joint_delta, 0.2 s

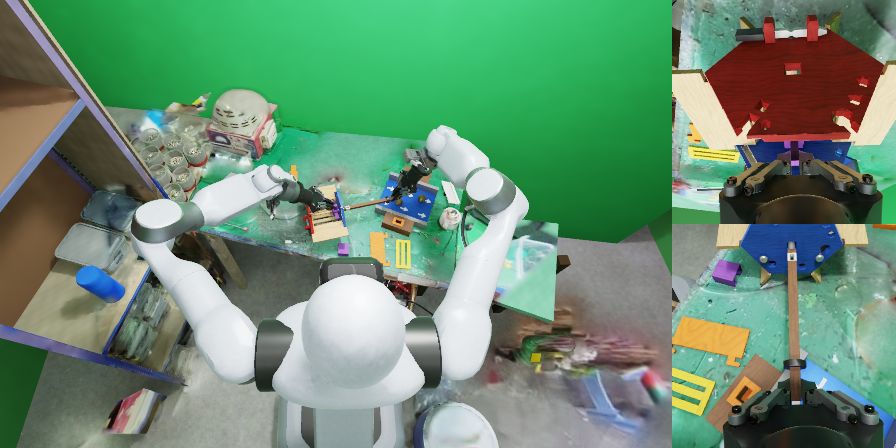R joints 40 65 -114 49 64 15 -69, 598 -203 97, -8 40 -91, 98 21 0, 12. L joints -31 -50 87 -83 112 -12 -35, 552 11 123, 14 -69 -71, 98 20 1, 9. Camera -128 30 1247, 48 -2 -88, -2 -100 1

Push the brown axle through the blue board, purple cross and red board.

R504505501514501489508488 L499499500502499496497491
